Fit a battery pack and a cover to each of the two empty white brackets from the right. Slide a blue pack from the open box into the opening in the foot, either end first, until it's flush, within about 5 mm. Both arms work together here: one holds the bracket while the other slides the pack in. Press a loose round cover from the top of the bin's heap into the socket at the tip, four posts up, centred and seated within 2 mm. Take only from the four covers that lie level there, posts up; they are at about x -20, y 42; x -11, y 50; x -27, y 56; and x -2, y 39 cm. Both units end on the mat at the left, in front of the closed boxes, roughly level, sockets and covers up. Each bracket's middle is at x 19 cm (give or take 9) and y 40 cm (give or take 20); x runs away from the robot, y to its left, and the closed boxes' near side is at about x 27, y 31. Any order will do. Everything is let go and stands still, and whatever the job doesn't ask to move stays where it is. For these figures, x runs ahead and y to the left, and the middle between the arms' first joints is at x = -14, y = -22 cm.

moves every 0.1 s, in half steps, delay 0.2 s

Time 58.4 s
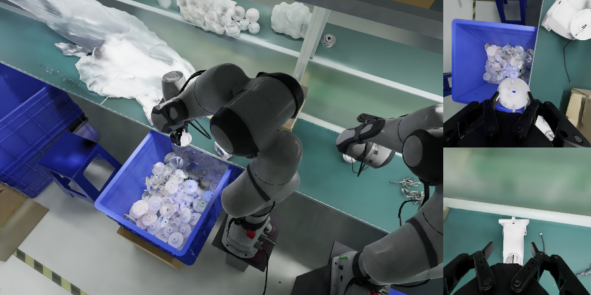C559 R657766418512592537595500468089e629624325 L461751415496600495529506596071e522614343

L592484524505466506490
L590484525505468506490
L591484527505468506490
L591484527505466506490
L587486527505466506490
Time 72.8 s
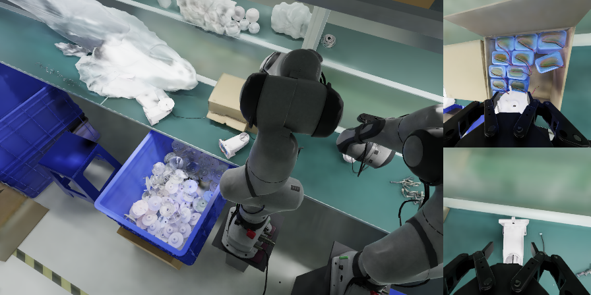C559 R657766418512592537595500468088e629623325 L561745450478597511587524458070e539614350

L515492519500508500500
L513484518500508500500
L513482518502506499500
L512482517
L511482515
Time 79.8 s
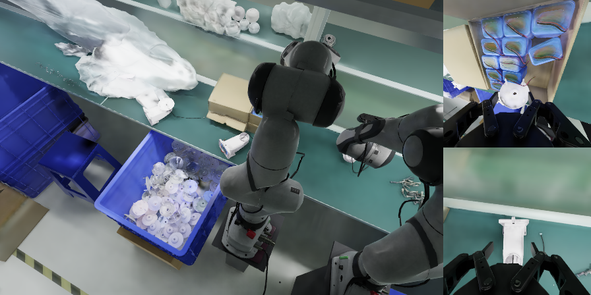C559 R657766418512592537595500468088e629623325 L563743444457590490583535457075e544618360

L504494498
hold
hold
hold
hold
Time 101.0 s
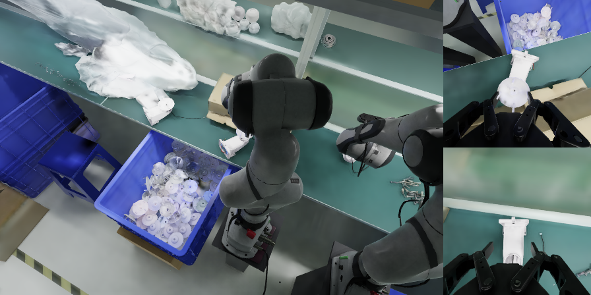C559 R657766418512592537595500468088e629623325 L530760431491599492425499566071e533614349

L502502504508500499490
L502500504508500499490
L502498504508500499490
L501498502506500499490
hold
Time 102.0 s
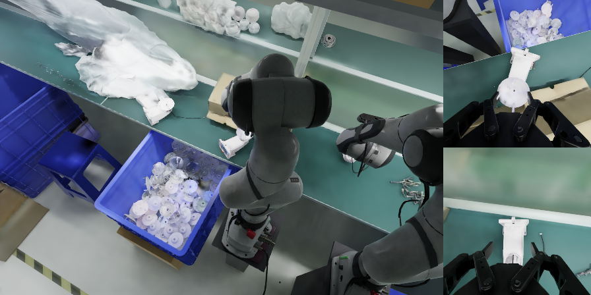C559 R657766418512592537595500468088e629623325 L530761431491599494425498566071e533614350

L499496498
hold
hold
hold
hold
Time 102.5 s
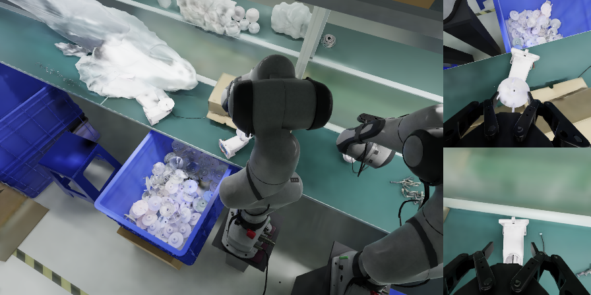C559 R657766418512592537595500468088e629623325 L530761431491599495425497566071e533614349

L501504502503500501490
L502506504503500503490
L502508504
L502510504
L502510504
L502512504
L501512506
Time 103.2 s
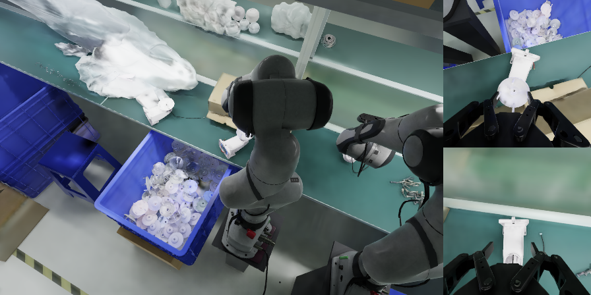C559 R657766418512592537595500468088e629623325 L530761431490599496425496566071e533614349

L501514506
L501516506
L501518506
L501518506
L501518506
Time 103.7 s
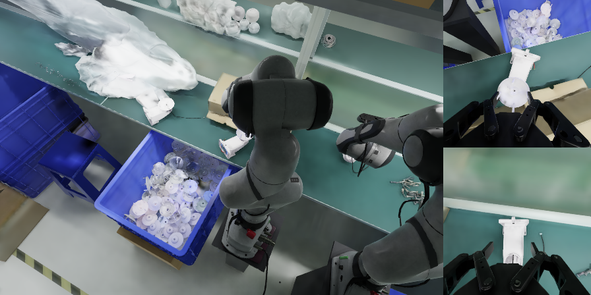C559 R657766418512592537595500468088e629623325 L530762431490599496425495566071e533614349

L501518506
L502518505
L502518505
L502518505
L502516505
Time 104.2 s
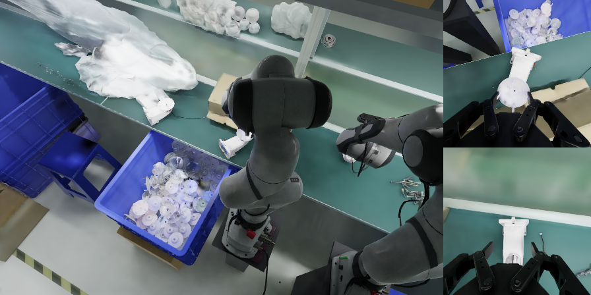C559 R657766418512592537595500468088e629623325 L530763431490599496425495566071e533614350

L504516505
L502516505
L503518507
L503520507
L502522505
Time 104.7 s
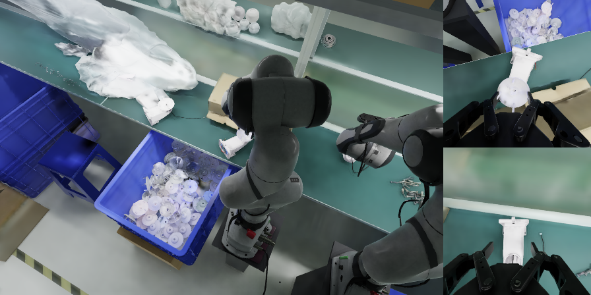C559 R657766418512592537595500468088e629623325 L530764430490599496425495566071e533614351

L504526505
L503528503
L502528504
L502528505
L502526504
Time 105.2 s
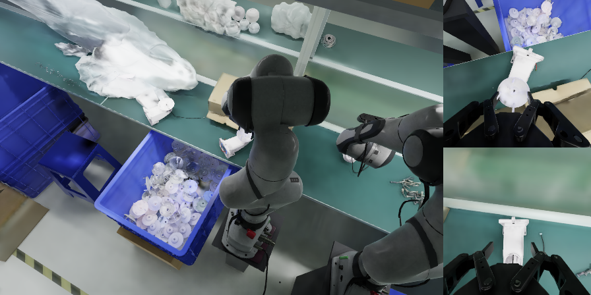C559 R657766418512592537595500468088e629623325 L531765431490599496425495566071e533615352

L500522504
L500520504
L499520503
L499520503
L499520503
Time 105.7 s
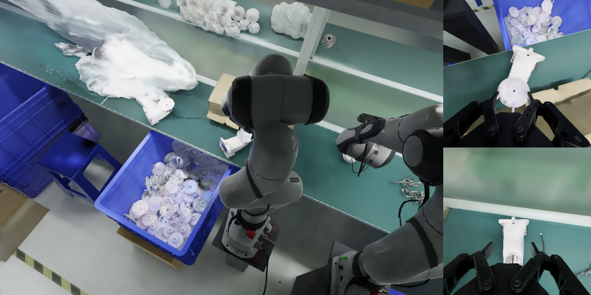C559 R657766418512592537595500468088e629623325 L531766431490599497425495566071e532615354

L499518503
L499512503
L496508502
L496504500
L496504500
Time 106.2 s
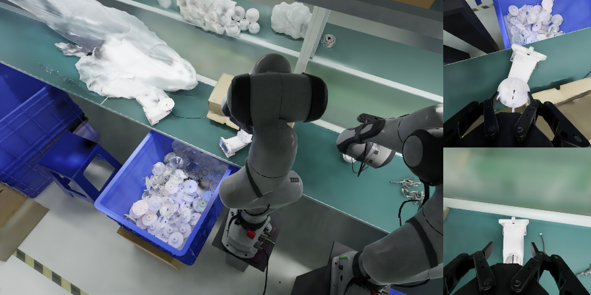C559 R657766418512592537595500468088e629623325 L531768431490599497425495566071e532615355

L496504500
L495498498498500496490
L494492496498500490490
L494492496498500490490
L489492494499500492490
L484492494499500494490
L484494494
L481494491
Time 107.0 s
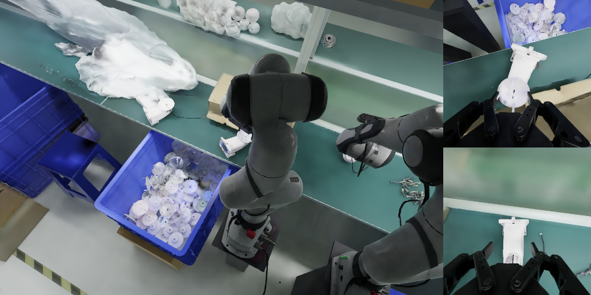C559 R657766418512592537595500468088e629623325 L531768431493600497425497566071e532615355

L478494490
L480494489
L479496488
L478496486
L480496485
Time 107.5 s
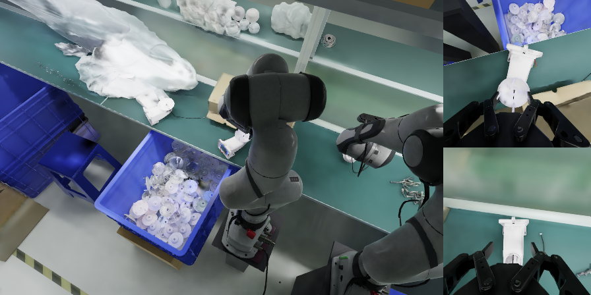C559 R657766418512592537595500468088e629623325 L528767432493600497424497565071e531615355

L478496481
L478498479
L482498480
L484498479
L487500477
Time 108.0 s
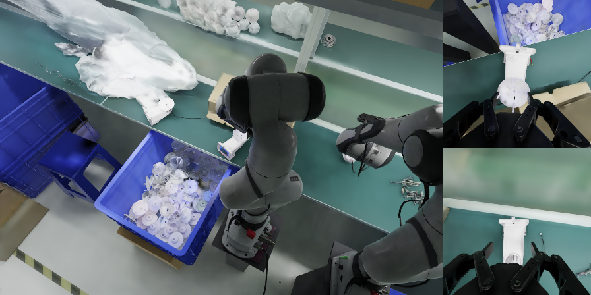C559 R657766418512592537595500468088e629623325 L526767433493600498424496565071e531615355

L489500476
L490500478
L490500478
L490500478
L490500478
L495498489493502494490
L500496500490502492490
L500496500490502492515
L500496500490502493515
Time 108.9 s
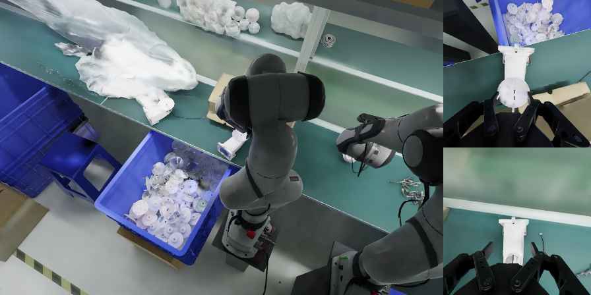C559 R657766418512592537595500468088e629623325 L525767433494600498424497565071e531615355

L500496500493502494515
L500496500496502495509
L502492504496502495500
L504488505
L502488505
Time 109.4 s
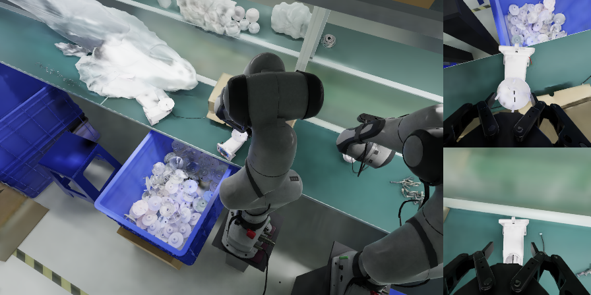C559 R657766418512592537595500468088e629623325 L525768432496600495424500565086e530616356

L502490504
L502494499
L501496497
L503498497
L501472497
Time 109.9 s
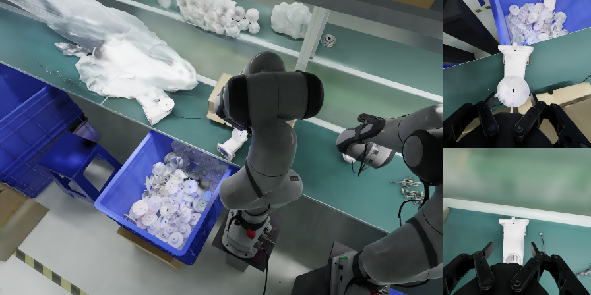C559 R657766418512592537595500468088e629623325 L525767433497600494425502566086e530616356

L501448497
L504420498502508499500
L507402497503516501500
L511414495504530500500
L512432492504540498500
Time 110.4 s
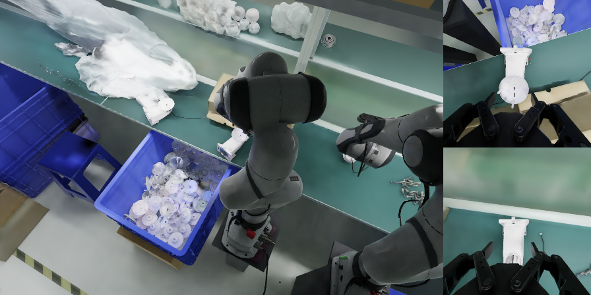C559 R657766418512592537595500468088e629623325 L525759433498600493427503568086e531614351

L511452491504546498500
L510466489503550497500
L509472487503552497500
L511474486503552497500
L511474486504552498500
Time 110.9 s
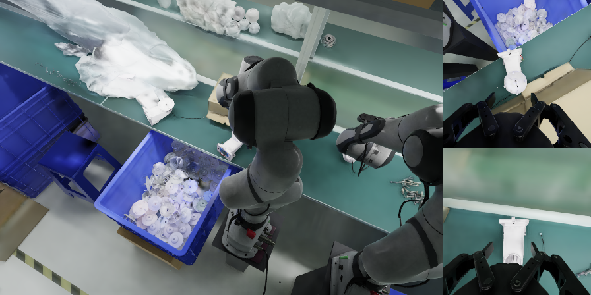C559 R657766418512592537595500468088e629623325 L527749433497600495447503585086e533613341

L511472486504552498500
L511474486505554498500
L511476486505554498500
L512480488505552498500
L513482490504552498500
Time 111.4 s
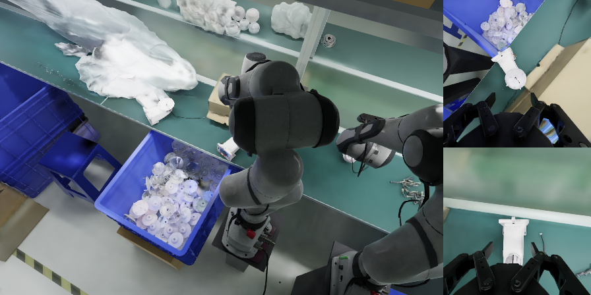C559 R657766418512592537595500468088e629623325 L530744433498600497482502598086e533612335

L516484491503552497500
L516486493503554497500
L516486497502554499483
L517486499503552501483
L519486502502552504486
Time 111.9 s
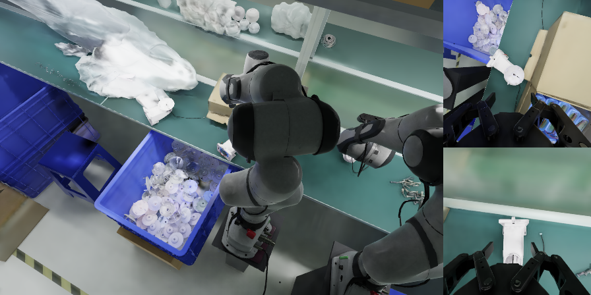C559 R657766418512592537595500468088e629623325 L532741433500600498513502599085e532612332

L520486506501552506500
L520486511500554509500
L518488516499554512500
L518490520499554512500
L520494524497554512500
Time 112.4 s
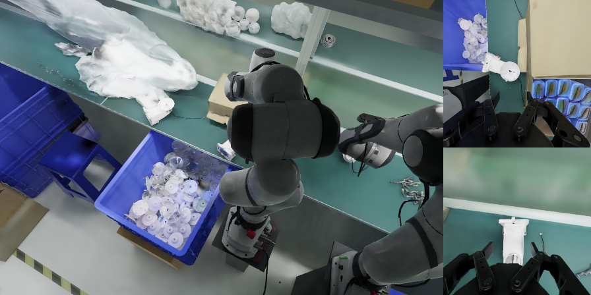C559 R657766418512592537595500468088e629623325 L538739433499600499548502588070e532612331

L521500528498554514500
L525506530498554514500
L526510532498554514500
L526512534496554515500
L525512535496554515500
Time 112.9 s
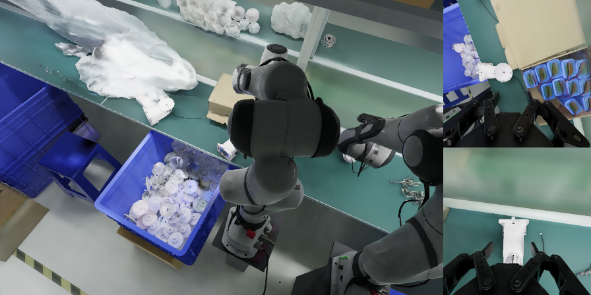C559 R657766418512592537595500468088e629623325 L543737436494600499572505569070e532612333

L525512535498556514500
L525512535497556512500
L525510535497556512500
L525510535497554512500
L525510537499554513500
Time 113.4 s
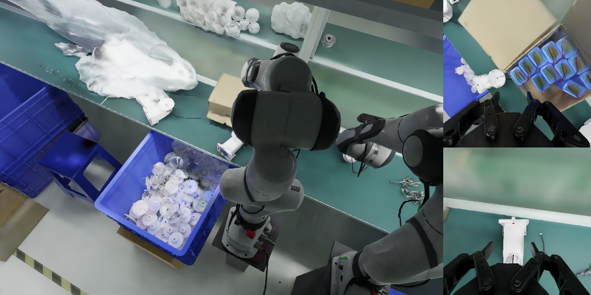C559 R657766418512592537595500468088e629623325 L549738440489599500591510540070e534612338

L525512537499554513500
L527512536499554513500
L528514538499556512500
L528514538499556512500
L529514540500556511500
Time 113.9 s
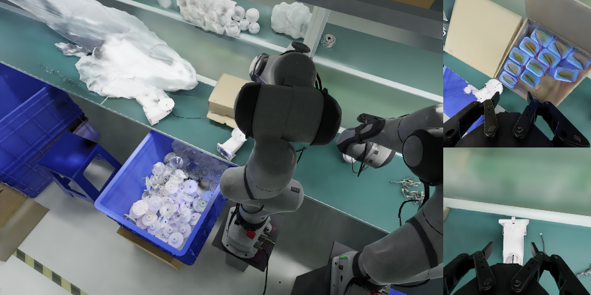C559 R657766418512592537595500468088e629623325 L554738444484599502598516508070e536613343

L532514541500556511500
L532518541502556510500
L531520539502556510500
L525528535503544507500
L519532531502532505500
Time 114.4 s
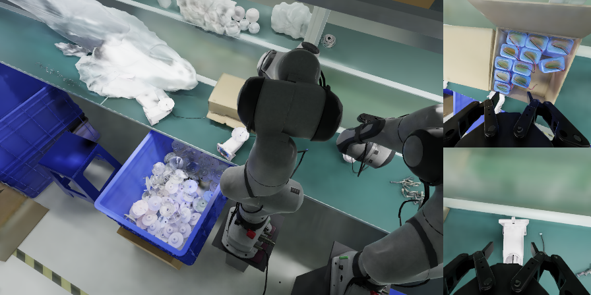C559 R657766418512592537595500468088e629623325 L560739448480598506593521470070e537614347

L514532526504522505500
L512532525504516505500
L513530525505514502500
L513530523505512502500
L513526523505512502500
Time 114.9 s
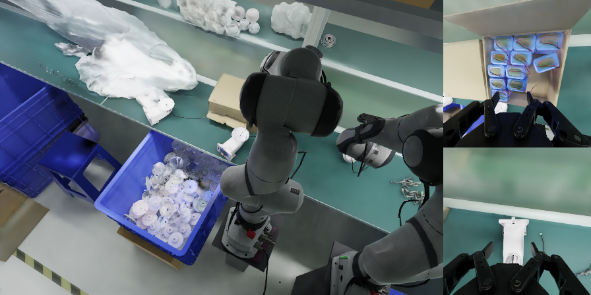C559 R657766418512592537595500468088e629623325 L561742450479597508588522458070e539614350

L511522519505510502500
L511516519505508502500
L508512518505506502500
L507510516505504502500
L507510516504504500500
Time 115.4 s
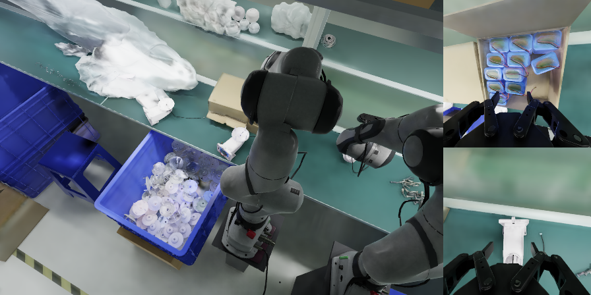C559 R657766418512592537595500468088e629623325 L562745451479597508586523455070e539615352

L507510515504504500500
L506510513
L504508509
L501506506
hold
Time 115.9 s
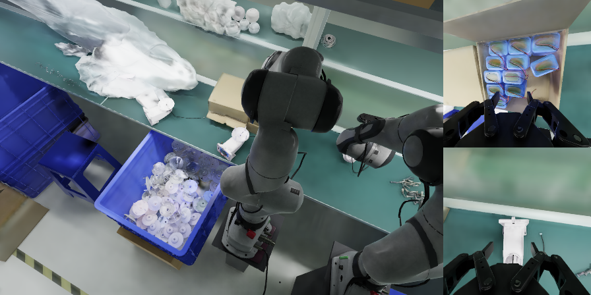C559 R657766418512592537595500468088e629623325 L563746452479597510585523453070e540615353

hold
hold
hold
hold
hold
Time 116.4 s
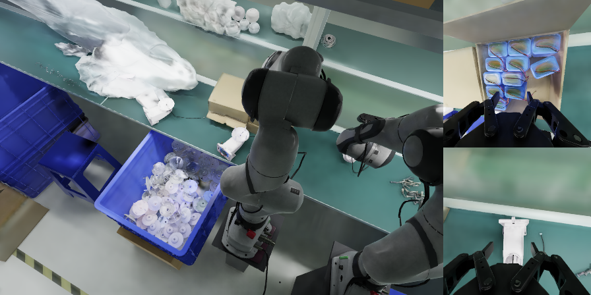C559 R657766418512592537595500468088e629623325 L563746453479597511585524454070e540616354

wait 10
R502506504 L499504498
R501514508 L499510498
R503520512 L499516498500502500500
R507526516 L499522498
R511528519 L499528498500504500500
R512526521 L499528498
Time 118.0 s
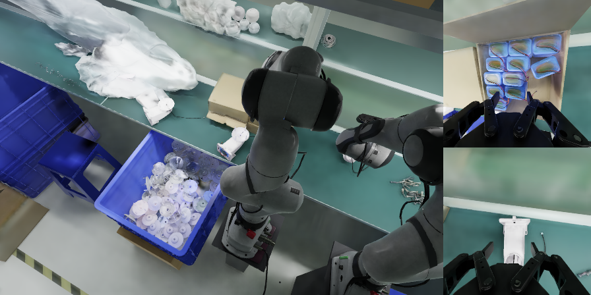C559 R656767418511592536595501468088e630624326 L563746453479597511585524454070e540616354

R512526521 L501526497
R511526524 L501524497
R511526524 L499524498
R511528524 L499524498
R511528524 L499524498
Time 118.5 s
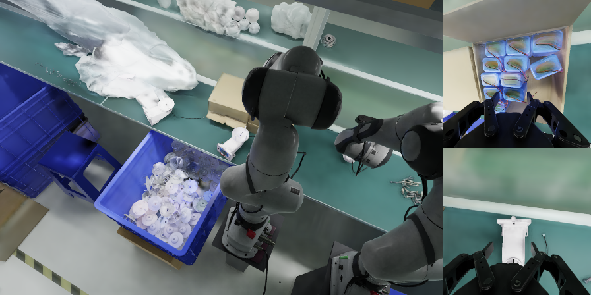C559 R657772419511593536595501468088e631627330 L563749453479597512584524452070e540616356

R511528524 L498524496
R512528525 L498524496
R512528525 L498524496
R511528524 L498524496
R510526522 L499520498
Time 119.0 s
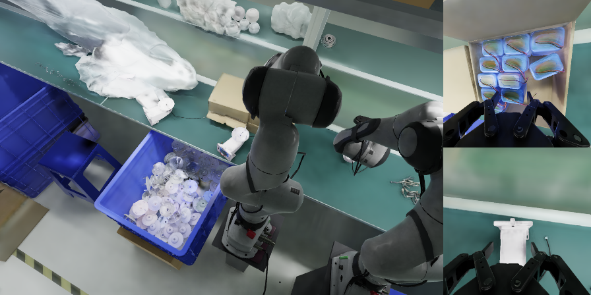C559 R658776422511593536595501468088e633630334 L563752453479597512584524452070e540616357

R509522520 L497516499
R508516518 L504514494
R507510516 L511514491
R506506513 L518514487
R505504511 L525512482
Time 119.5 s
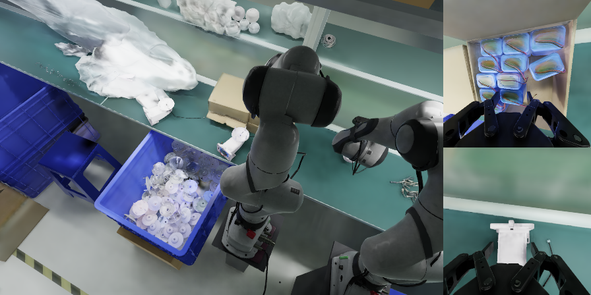C559 R658779424512593535595500468088e634632338 L563752453479597512584525452070e541617358

R505502511 L527510481
R504504509 L532510479
R502504505 L537510475
R502502504 L539510474
L534510474
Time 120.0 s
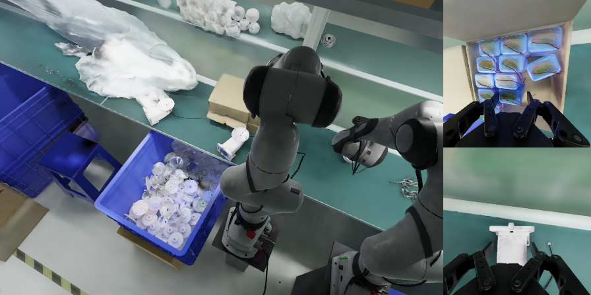C559 R659780425512592537595500468088e635633338 L565752452478597512585525453070e541617358

L528512474
L511510482
L493508490
L484508494
L477506497
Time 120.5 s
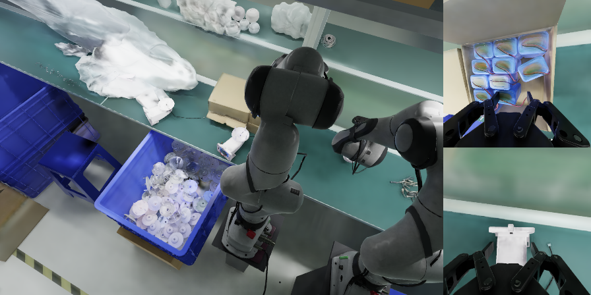C559 R659780425512592537595500468088e635634339 L569752451479597513584525452070e542617357

L472504502
L469502505
L471500504
L481508502
L489516500
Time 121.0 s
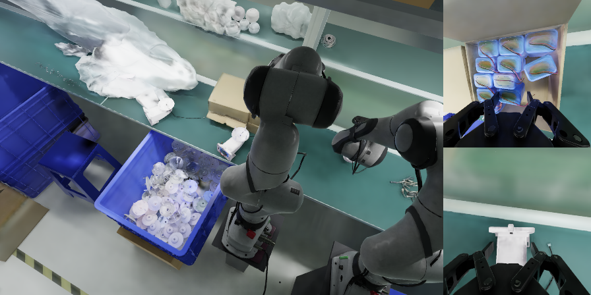C559 R659780425512592537595500468088e635634339 L565752452478597513585525454070e541617357

L497522497
L506522493495502494500
L513518490493502490500
L518512487491502484500
L521508484488502483500
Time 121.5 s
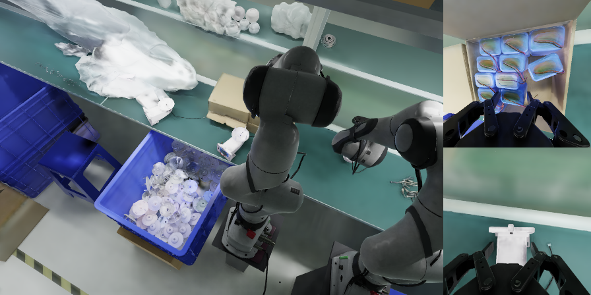C559 R659780425512592537595500468088e635634339 L564753452479597512585524454070e541617358

L521504484488502483500
L519504485492502486500
L519504485490504483500
L519502485486504480500
L513502490485504476500
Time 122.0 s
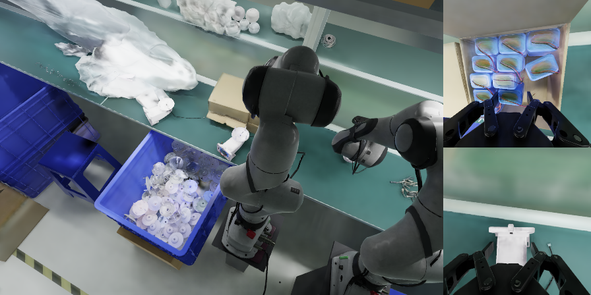C559 R659780425512592537595500468088e635634339 L566753451486599508587516453070e540617358

L508504494484502474500
L505504496486502480500
L505504498489504485500
L508504499491504491500
L510504498493504494500
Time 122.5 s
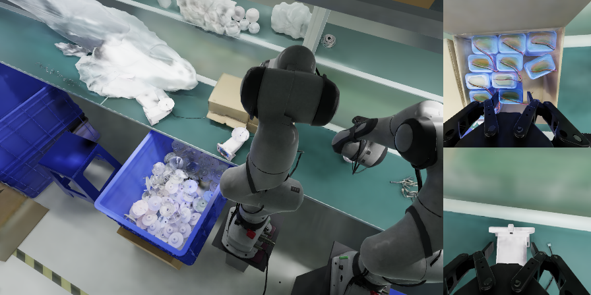C559 R659780425512592537595500468088e635634339 L565753451497600503588503452070e539617358

L510504498494502496500
L509504496494502496500
L509504496494502496500
L507504497494502496500
L505504498
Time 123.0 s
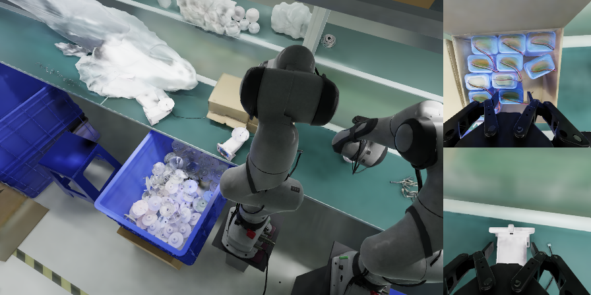C559 R659780425512592537595500468088e635634339 L566753451499600502588502452070e539617358

L504502498
L504502498
L504502498
L504502498
L504502498
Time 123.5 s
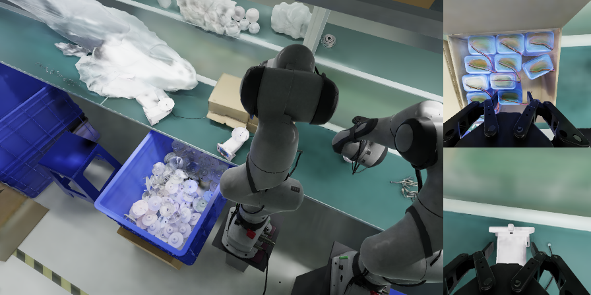C559 R659780425512592537595500468088e635634339 L566753451500600500587500451070e539617359

L503502497
R499500498500500500460 L503502497500500500460
R499500498500500500460 L503502497500500500460
R500500500500500500460 L503502497500500500460
R500500500500500500460 L501502497500500500460
R500500500500500500460 L501502497500500500460
